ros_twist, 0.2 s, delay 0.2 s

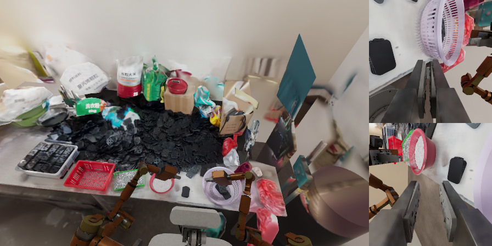R 473 -100 194, 6 86 -50, 10 -51 -86, 15. L 480 101 180, 5 -83 -55, -5 -55 83, 2. Camera -92 30 1322, 70 5 -71, 8 -100 1

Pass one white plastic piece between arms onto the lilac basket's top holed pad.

right_twist: {linear: {x: -0.011, y: 0.074, z: 0.021}, angular: {x: 0.63, y: 0.10, z: -0.04}}
right_gripper: {position: 0.014}
left_twist: {linear: {x: -0.018, y: -0.109, z: 0.040}, angular: {x: -0.67, y: 0.07, z: -0.11}}
left_gripper: {position: 0.000}
